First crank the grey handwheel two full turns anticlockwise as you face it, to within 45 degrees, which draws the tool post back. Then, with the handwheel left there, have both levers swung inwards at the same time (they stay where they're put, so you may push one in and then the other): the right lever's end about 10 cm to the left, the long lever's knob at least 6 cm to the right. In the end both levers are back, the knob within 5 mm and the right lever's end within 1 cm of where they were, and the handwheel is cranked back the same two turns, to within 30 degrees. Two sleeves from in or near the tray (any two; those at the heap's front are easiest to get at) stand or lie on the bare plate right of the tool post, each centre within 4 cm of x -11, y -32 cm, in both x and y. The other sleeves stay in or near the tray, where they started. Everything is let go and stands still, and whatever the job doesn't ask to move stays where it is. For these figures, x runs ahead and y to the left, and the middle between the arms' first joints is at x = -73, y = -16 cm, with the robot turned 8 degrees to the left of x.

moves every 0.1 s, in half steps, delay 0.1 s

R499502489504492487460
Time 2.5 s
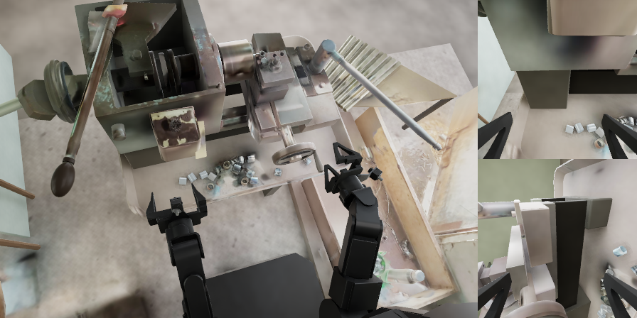C571 R597722329473536590508593465099e613735219 L486718299475532591597502526099e507733184

R498506479506484472460
R500512469508480463460e606502486
R509510469509482461475e613498488
R503506468508478463491
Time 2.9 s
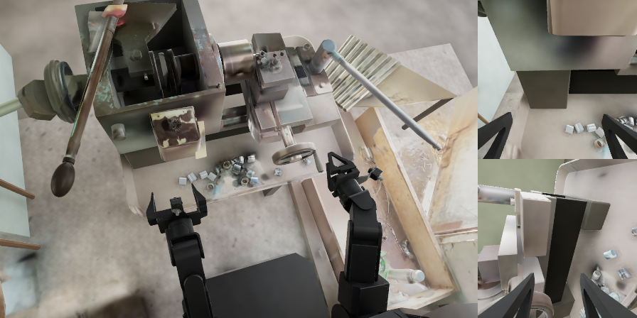C571 R596724325471538588532591472041e624735217 L486718299475532591597502526099e507733184

R498500470510480465500
R498504468510480465500
R500506469508478465500
R500506469508480465500
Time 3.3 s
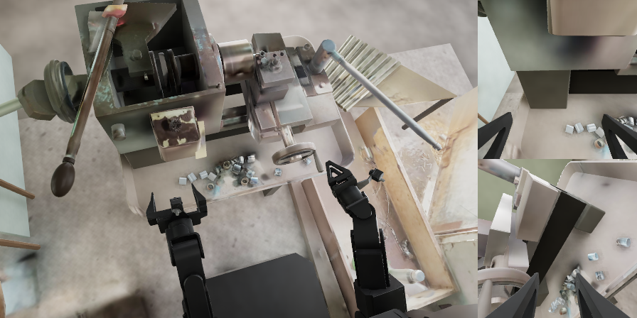C571 R596725320469540586556581483039e640733217 L486718299475532591597502526099e507733184

R497500472510480465500
R492500471508478465500
R493498473508478465500
R490494475510480465500
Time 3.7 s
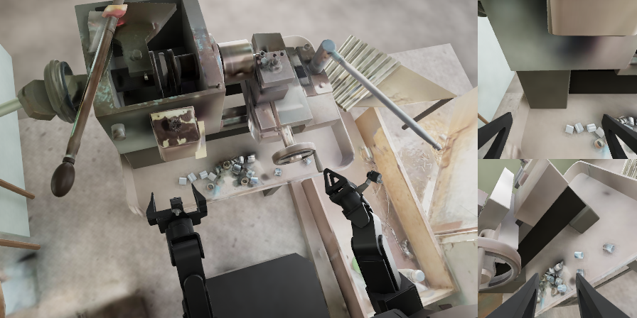C571 R595725316468543584576565496039e651730220 L486718299475532591597502526099e507733184

R488494476510480465500
R482490476507480467500
R484482483510482465500
R474470491514480466500
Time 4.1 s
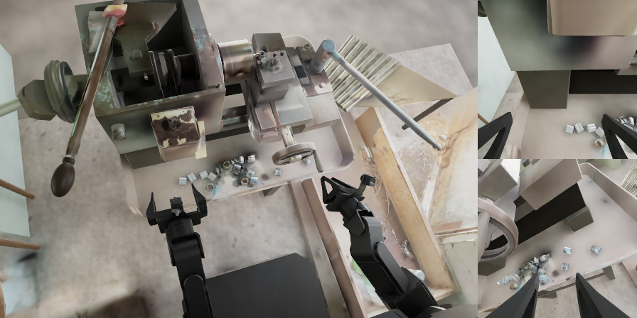C571 R593725311470548583590543508039e659726226 L486718299475532591597502526099e507733184

R473468492514482466500
R472472496511482468500
R471472498509482467500
R478474506512482466500
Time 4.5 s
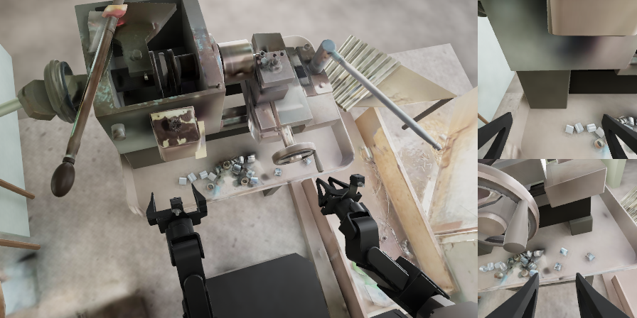C571 R589721310473549583596521519039e661724236 L486718299475532591597502526099e507733184

R477480508512482466500
R483492522506492477500
R485500533500498492500
R488506534
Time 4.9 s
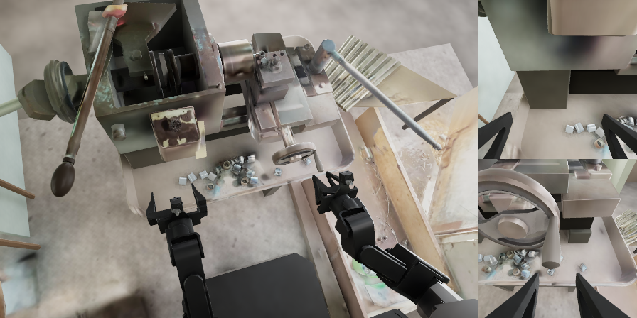C571 R585716313474548584596502528039e661721246 L486718299475532591597502526099e507733184

R488506528497502497500
R489506524
R486500521
R489502518
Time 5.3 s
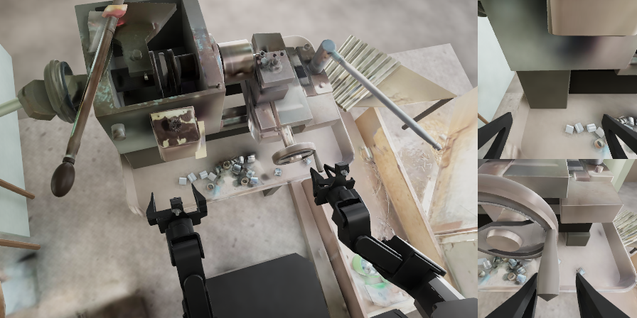C571 R584716318476550583596500528039e659720251 L486718299475532591597502526099e507733184

R487504515
R487504517496500499500
R487502515
R490502512
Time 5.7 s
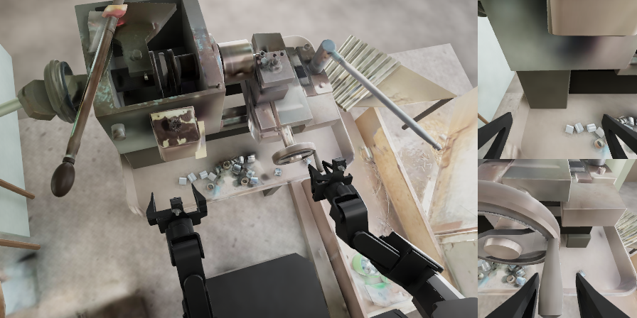C571 R583716321477551583596499527039e657720253 L486718299475532591597502526099e507733184

R493506504
R493506502
R494504500
R493504502
R493504502
R493504502
R493504502
R493504502
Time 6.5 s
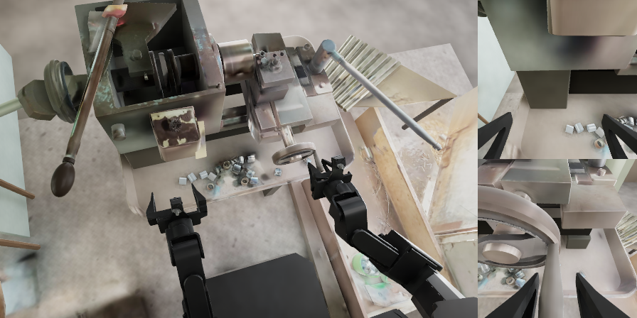C571 R582716321477551583596499528039e657720254 L486718299475532591597502526099e507733184

R496502501
hold
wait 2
R499500502500502500495
R499500502500502500495
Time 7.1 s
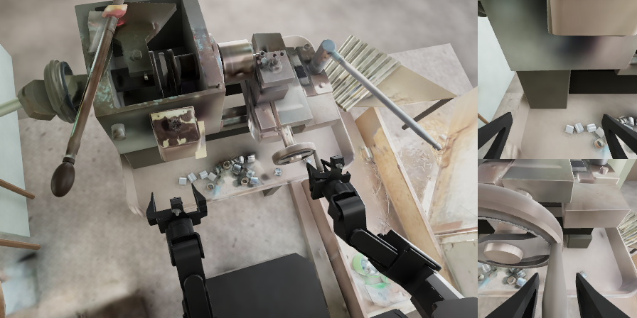C571 R582717321477552582596499528038e656720254 L486718299475532591597502526099e507733184

R498500499500500500492
R500500500502500501492
R502500501502500501492
R502502499500500500492
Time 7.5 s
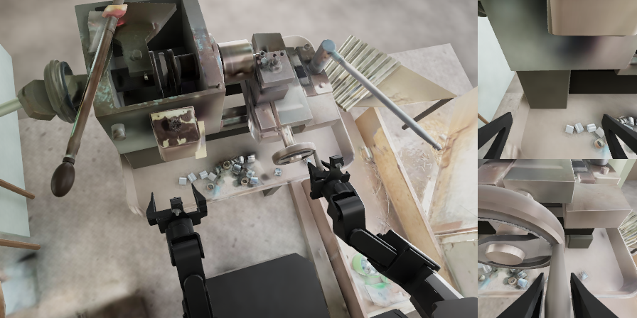C571 R581716321476551583596500528025e656720254 L486718299475532591597502526099e507733184

R502502499498500499492
R502502499498500499492
R502500501500500500492
R502500501500500500493
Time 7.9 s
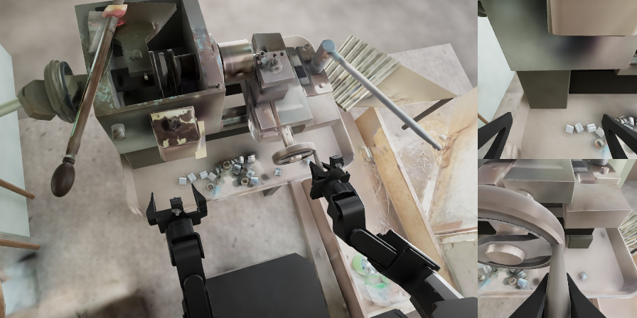C571 R581717321476551582596500527015e656720254 L486718299475532591597502526099e507733184

R502500501500500500495
R502500501500500500495
R499486502502500501506
R495470503505500504500
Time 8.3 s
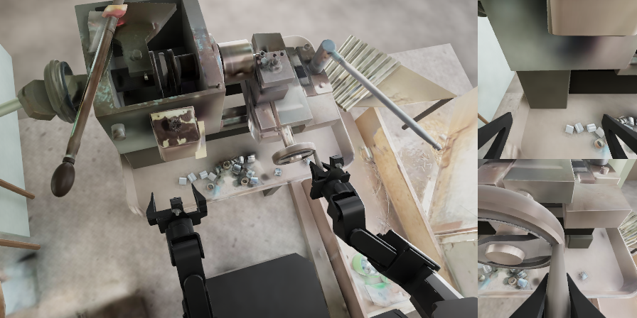C571 R581717321477552582596500527015e655720254 L486718299475532591597502526099e507733184

R489456501507498504500
R484446498509496507500
R474436495510496507500
R467426491512494508500
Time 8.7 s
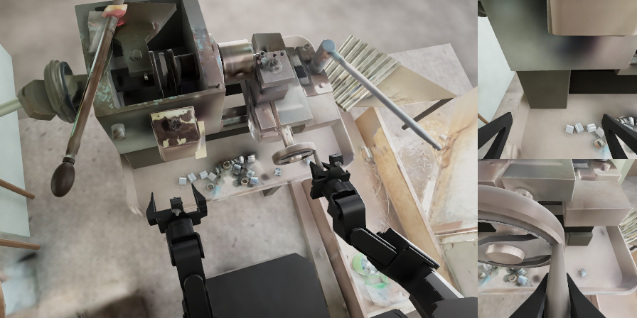C571 R581716321479555581596498527015e654720256 L486718299475532591597502526099e507733184

R458426488512492510500
R454434485510494509500
R449444482508492508500
R446452479506490508500
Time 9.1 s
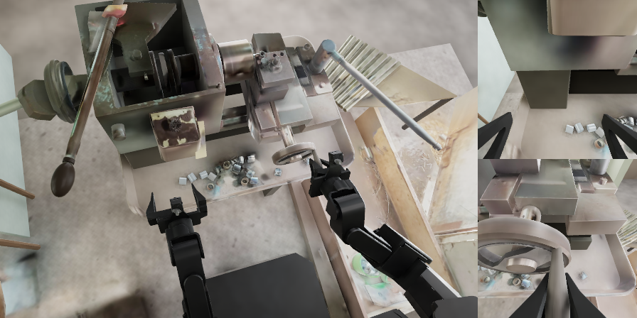C571 R578709321479553582597499526015e649720259 L486718299475532591597502526099e507733184

R445464474503490505500
R443474474501490504500
R442484471501490502500
R443492472499492502500
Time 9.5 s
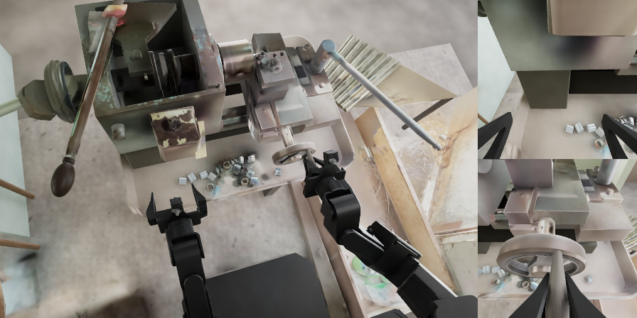C571 R571704319477551583596499527016e641722261 L486718299475532591597502526099e507733184

R443502472498492501500e444520484
R445510472496492499500e446522479
R449516475496496501500
R455524477496496501500
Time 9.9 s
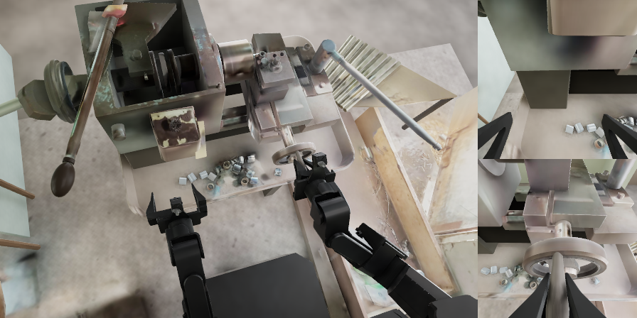C571 R564703317477551583596499527016e634724260 L486718299475532591597502526099e507733184

R457532476494494498500
R459540476493496496500
R463546477493496496500e467524455
R463554477493496496500e468526450
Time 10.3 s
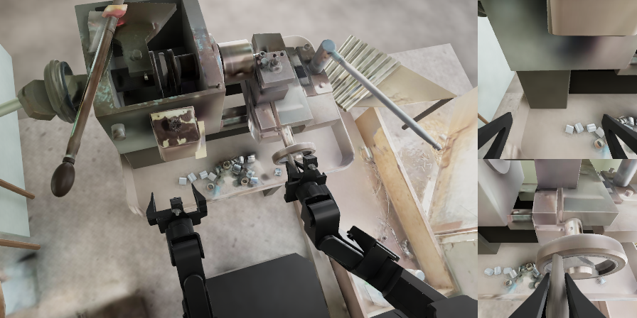C571 R560705316477551583596498527016e629725258 L486718299475532591597502526099e507733184

R470558479490500499500
R476560481491498495500
R481566484491498493500
R485572486490498493500
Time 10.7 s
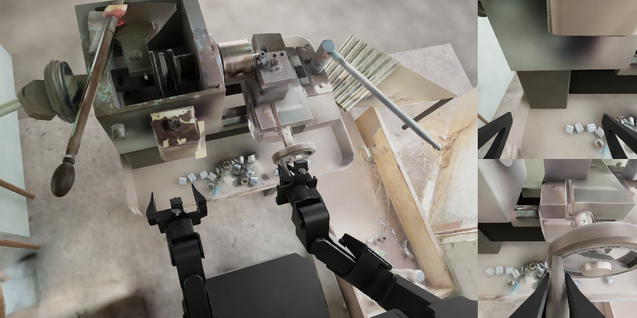C571 R556710315478550584596499526016e626728252 L486718299475532591597502526099e507733184

R491576487490498493500e501514461
R497578489490500493500e503514459
R505578489489502495500
R510576493491502493500
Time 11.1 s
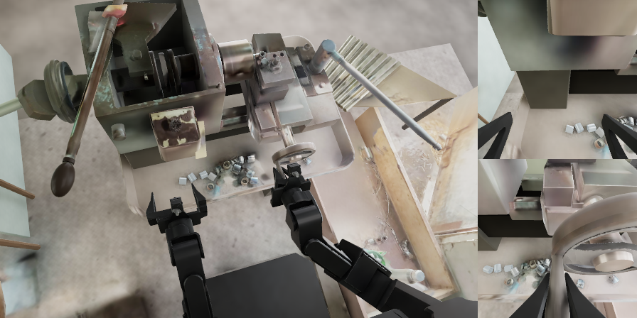C571 R555717315477550584596499527015e626730248 L486718299475532591597502526099e507733184

R520576495490502491500
R526576497490502491500
R529572500492502492500
R537574502493502490500
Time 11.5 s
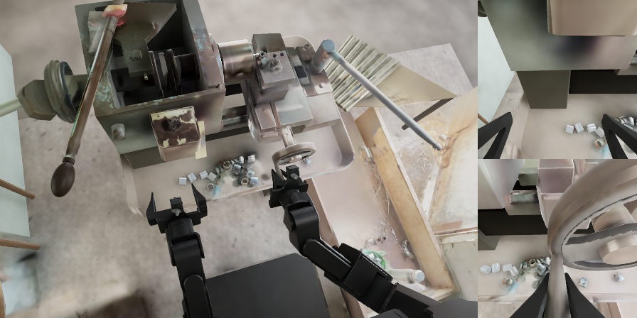C571 R555723316477550584597501526015e627731245 L486718299475532591597502526099e507733184

R545572504493504490500
R550568506493504490500
R556560507494504490500
R563556511496506491500
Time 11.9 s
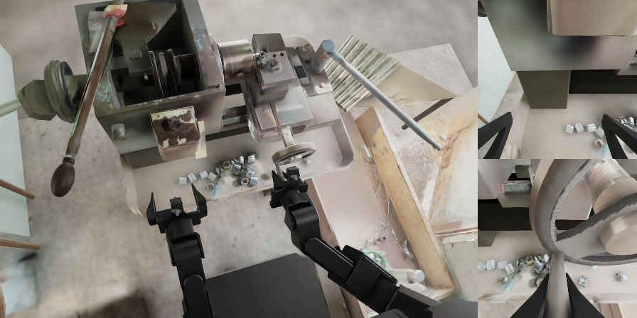C571 R558730317475550583596501528014e631731243 L486718299475532591597502526099e507733184

R570546515498508493500
R574536517498508493500
R576524519500508492500
R575512521502510494500
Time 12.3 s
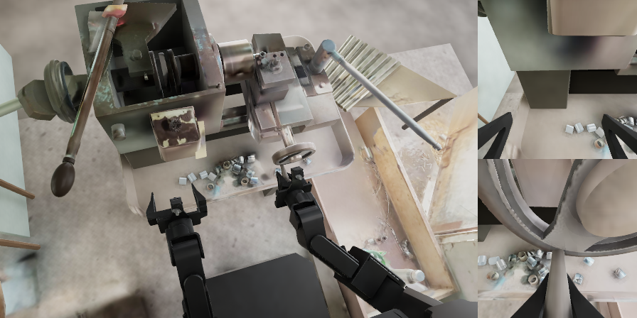C571 R562734318475551582596501528014e636731242 L486718299475532591597502526099e507733184

R573500520503508497500
R571490522505508497500
R569478521509506498500
R565468520508506500500
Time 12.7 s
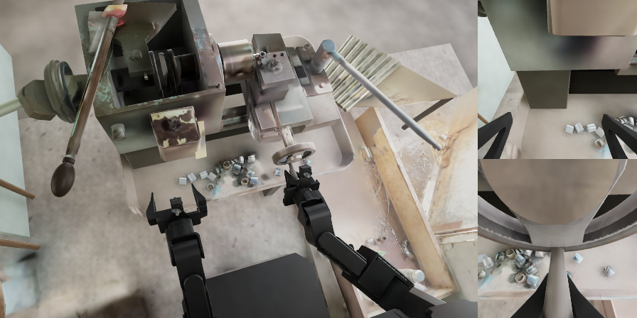C571 R570736320476552582596501527014e642730242 L486718299475532591597502526099e507733184

R559458519508506500500
R553450517510504503500
R548444513510502503500
R545442510510502503500
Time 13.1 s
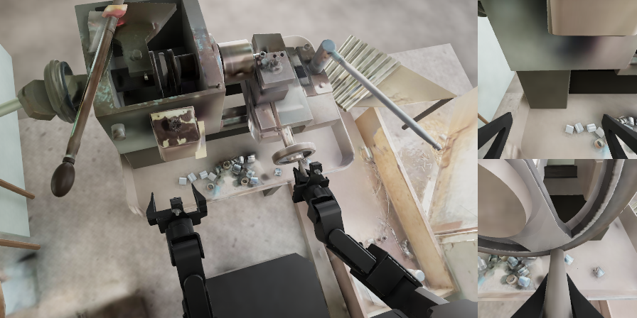C571 R576733322477552582596501527014e647728242 L486718299475532591597502526099e507733184

R537436508512502503500
R531432509512502503500
R524430505510500503500
R520424503512498503500
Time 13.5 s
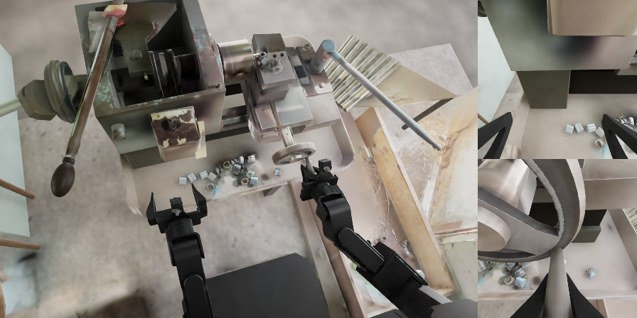C571 R580728322477553582596502526014e650727243 L486718299475532591597502526099e507733184

R514420502513498504500
R508416500513498506500
R501414496513496506500
R493414494513496506500
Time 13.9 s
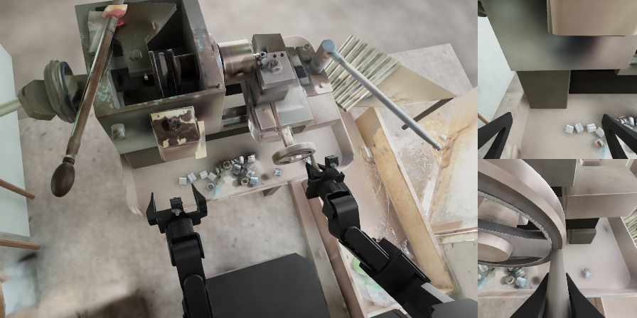C571 R581723322477554581597502526015e651726246 L486718299475532591597502526099e507733184

R491428493513496506500
R493442496515496506500
R499456498513496504500
R499462498512496503500
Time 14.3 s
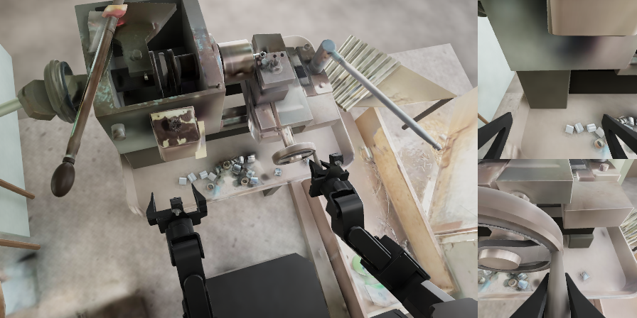C571 R581717322477552582597502526015e651725248 L486718299475532591597502526099e507733184

R497464495510496503500
R497466495509496505500
R497464495509496505500
R497464495510496503500
R493456494510496503500
R490448493510496503500
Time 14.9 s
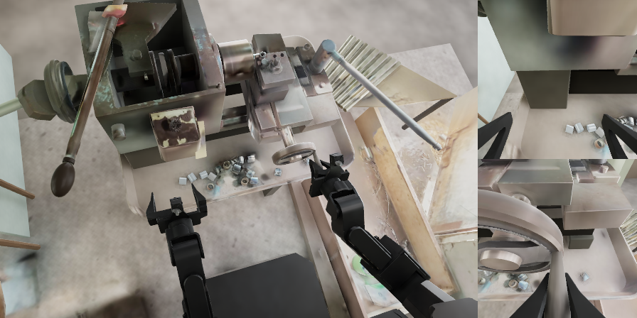C571 R581717322477552582597502526015e650725248 L486718299475532591597502526099e507733184

R482440489510494503500
R478434488509494505500
R471430484510494507500
R464432482510492509500
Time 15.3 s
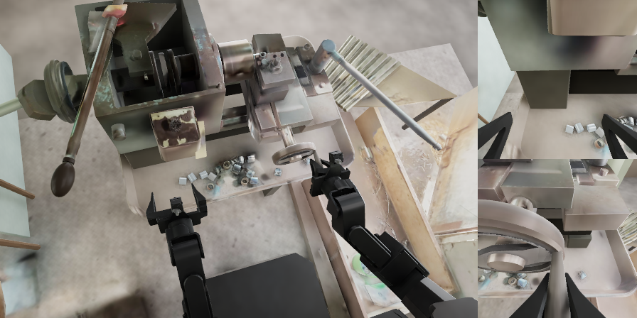C571 R581713322479554582597499526015e649724251 L486718299475532591597502526099e507733184

R456438479508492508500
R453446476509492507500
R445452474506490508500
R442462471503488505500
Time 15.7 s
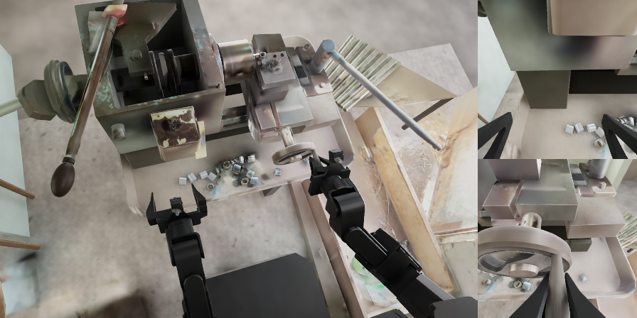C571 R577707321479552583597499525015e644724254 L486718299475532591597502526099e507733184

R442472471503488505500
R440480469501488504500
R442492469498490501500e446514491
R442498469498492501500e444516484
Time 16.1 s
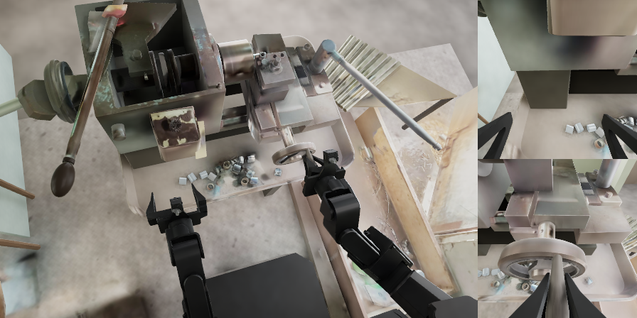C571 R571703320478551583596498527016e637725256 L486718299475532591597502526099e507733184

R443508472495494503500
R449514473496492501500
R451522474496492499500
R453528475495494496500e460516472
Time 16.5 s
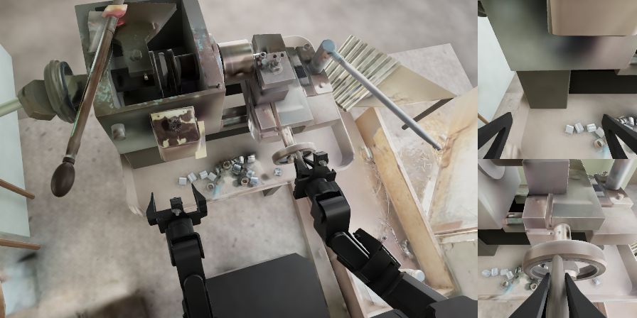C571 R565703318477550583596499527016e630727254 L486718299475532591597502526099e507733184

R453536475493494496500e458518463
R457544476490496499500
R465546478492496498500
R469552479493498496500
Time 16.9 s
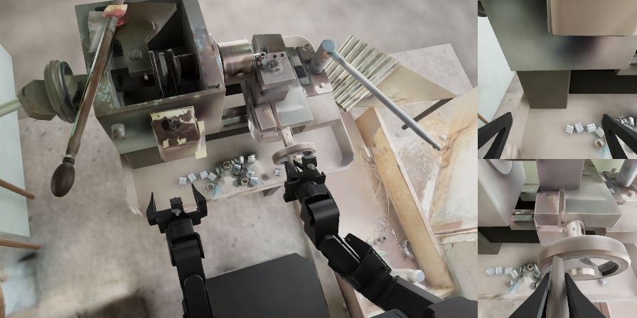C571 R560705316477551583596499527016e625729251 L486718299475532591597502526099e507733184

R472558480491498493500
R474564480490496493500
R478568483491498493500
R483572485489498495500
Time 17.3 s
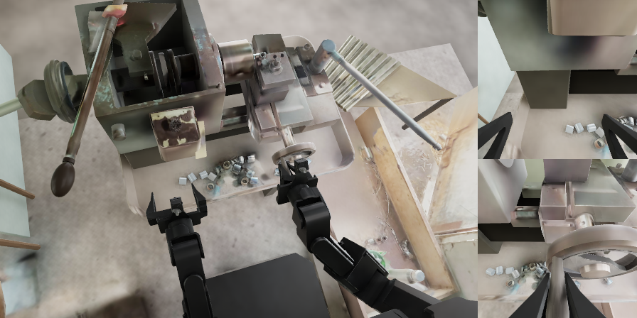C571 R557710316477550584596499527016e623730248 L486718299475532591597502526099e507733184

R490574485490498493500
R495574488490500493500
R503576490490500493500
R508576492490502493500
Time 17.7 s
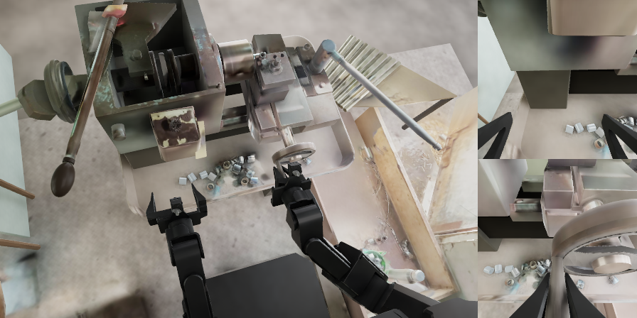C571 R555717316477550583596500527015e623731245 L486718299475532591597502526099e507733184

R516576494490502491500
R522576496492502492500
R526572497492502492500
R532574498490502491500
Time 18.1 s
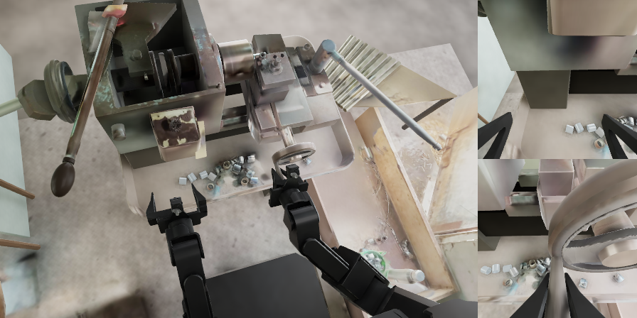C571 R555723316477550584597501526015e625732242 L486718299475532591597502526099e507733184

R539572501493502490500
R543570502493502490500
R551564504494504490500
R556560507494506490500
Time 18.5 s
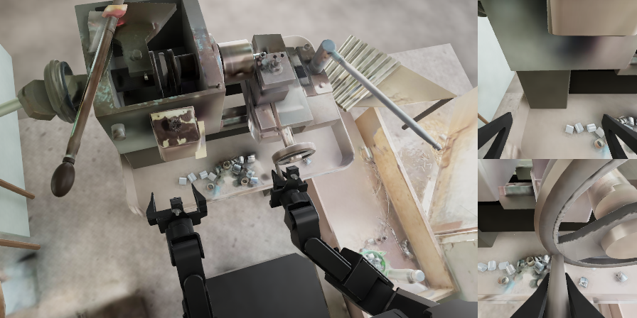C571 R557728317476550583596501527014e628732240 L486718299475532591597502526099e507733184

R564554509494506492500
R567544512498506491500
R572534516500508492500
R574526518500508494500
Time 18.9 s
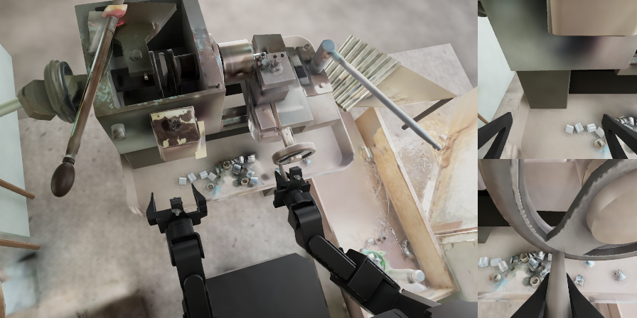C571 R561734318475551582596501528014e633732239 L486718299475532591597502526099e507733184

R574514518502508494500
R573502520504508495500
R569492519505508497500
R565482520506506500500
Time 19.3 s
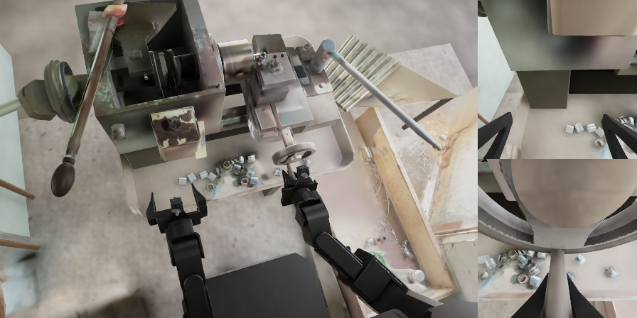C571 R567736320477552582596500527014e638731239 L486718299475532591597502526099e507733184

R561472519506506500500
R559464519509506498500
R554456515510504501500
R550450514510504503500
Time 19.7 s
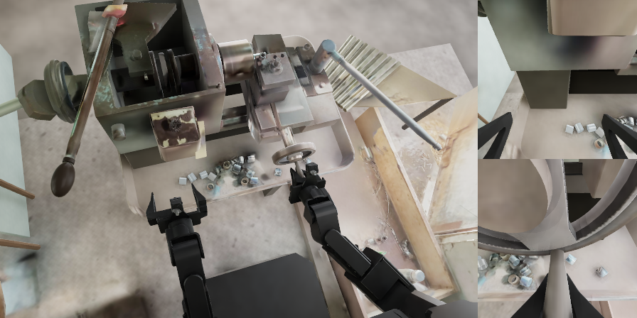C571 R574735322477552582596500527014e643730239 L486718299475532591597502526099e507733184

R546444513510504503500
R541442509510502503500
R535438508510500503500
R529434506510500503500
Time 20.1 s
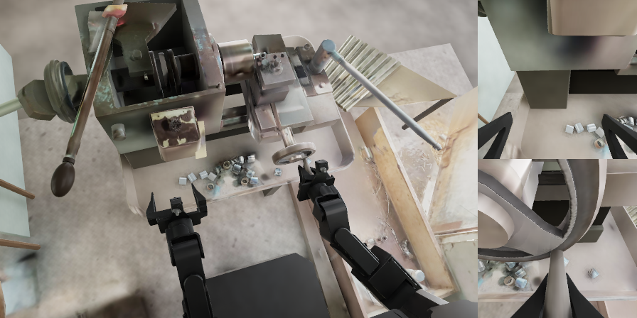C571 R578731322477552582596501526014e647729240 L486718299475532591597502526099e507733184

R526430505512500503500
R520426503513500504500
R514424502512498503500
R508422500511498505500
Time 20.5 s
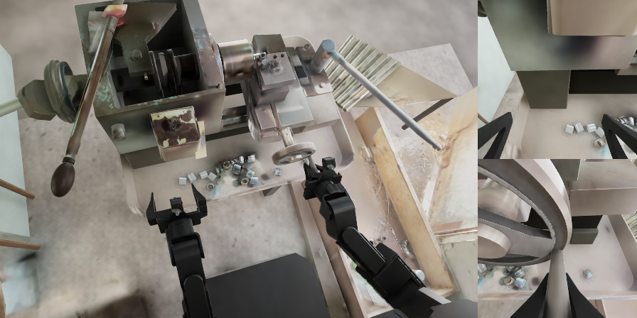C571 R580726322477553582596502527014e649728241 L486718299475532591597502526099e507733184

R501418496513496504500
R495418495513496504500
R495430495515496506500
R497442497515496506500
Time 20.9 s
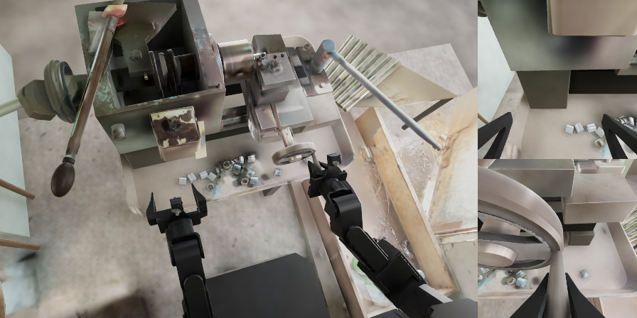C571 R581719323477552582597502526015e649727244 L486718299475532591597502526099e507733184

R497456495512496503500
R497462495510496503500
R497462495510496503500
R497462495510496503500
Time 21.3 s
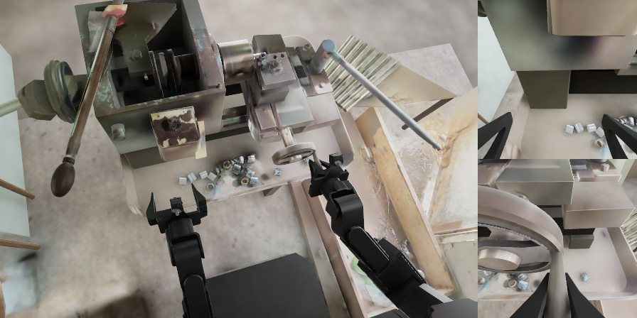C571 R581718323476552582596502526015e648727245 L486718299475532591597502526099e506733183

R499462496510496503500
R499462496510496503500
R499478498506498502530 L490476485506502502467
R500494500502500501530 L480454467512502501467
R502510501498500499519 L473448463512500503481
R519480470497490495500 L466436451513502506500
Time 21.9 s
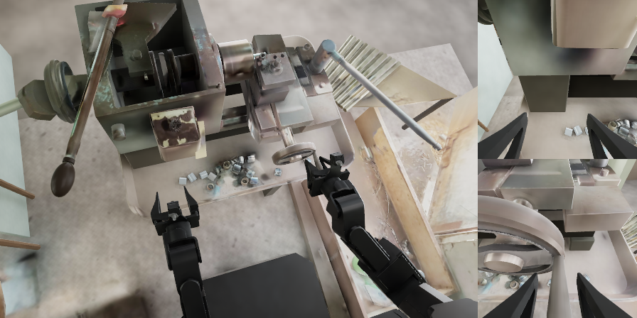C571 R581716323476550583596502527043e650726245 L483712295476527593597500525064e504732180

R535446441496480493500 L464416442519506505500
R558400456507480498500 L451402428522502510500
R571392482508484500500 L453400429523502508500
R577392507509488498500 L459402432523504506500
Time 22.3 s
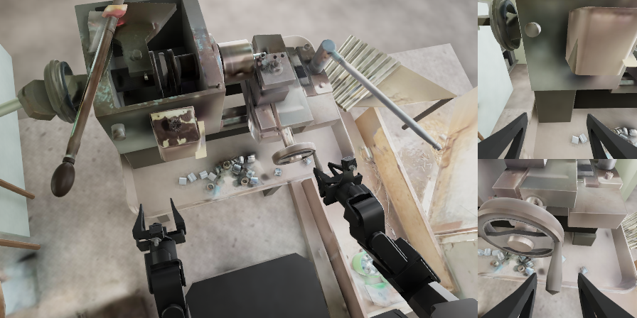C571 R586708315466556576592503538043e659722247 L477698285479516597598498521065e497729172

R575382521513488497500 L455402431522502510500
R580390524513488497500 L450402440520504510500
R587400524511490497500 L449400451523504508500
R585424522509494496500e598406498 L448412469518500509500
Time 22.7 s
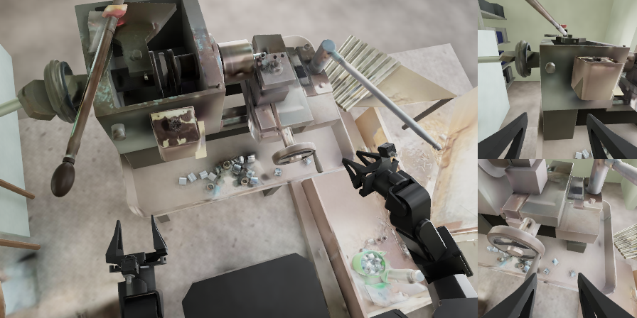C571 R601688319456555572587504550043e677707253 L467677272484497599599497516065e488723163

R577442521509496496500e587414485 L455428481515500506500
R576462519505494491500 L461432489515504506500
R556480516502500494500 L468454495509500505500
R563496520498504493500 L462458502508500502500
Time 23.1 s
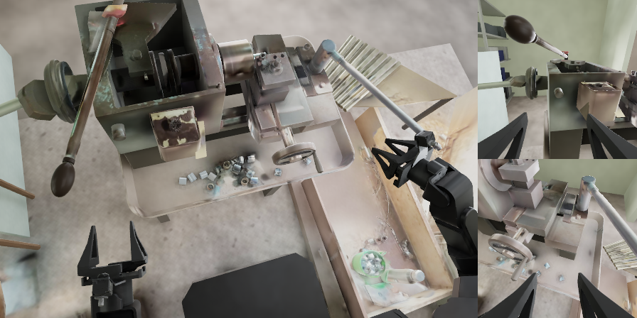C571 R613677323453551572584501554043e690694250 L461664270486488598599500514065e479718162

R564496516497496495500 L461446506512502501500
R588494527498500493500 L446432508515500506500
R566498523500504494500 L465454505512500503500
R563506520497502495500 L467464520506498502500
